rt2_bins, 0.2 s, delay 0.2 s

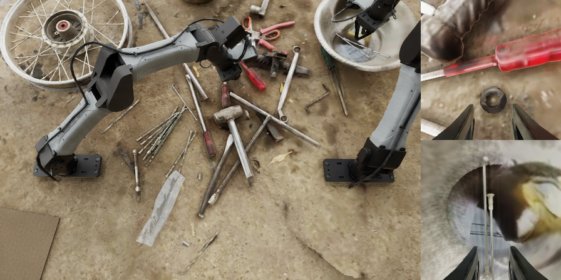R 450 -490 65, -2 -2 -100, 63 -78 0, 29. L 333 -73 11, 18 -41 -89, -92 -38 -1, 36. Camera -141 -11 767, 29 2 -96, 2 -100 -1

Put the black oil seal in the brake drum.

0 126 128 139 128 127 128 178 128 128 126 130 128 128 158
